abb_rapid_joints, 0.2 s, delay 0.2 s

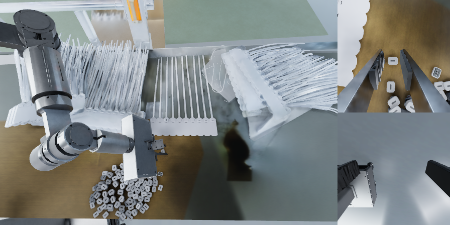R joints 121 -61 -71 -103 10 140 -7, 416 -525 110, 1 0 -100, 0 -100 0, 96. L joints 29 79 5 -76 -33 76 -84, 562 100 27, 49 -9 -87, -17 -99 0, 23. Camera 555 -1 556, 13 40 -91, 94 -33 -1
T_ROB_R: MoveAbsJ [121.2,-60.7,-70.8,-103.1,9.8,140.3,-7.4], vmax, fine, tool0;
T_ROB_R: g_MoveTo 96.0;
T_ROB_L: MoveAbsJ [29.3,78.7,5.1,-75.8,-33.3,75.6,-83.7], vmax, fine, tool0;
T_ROB_L: g_MoveTo 22.7;

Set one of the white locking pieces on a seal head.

T_ROB_L: MoveAbsJ [29.6,78.7,5.4,-75.3,-33.1,75.0,-83.8], vmax, fine, tool0;
T_ROB_L: g_MoveTo 22.1;
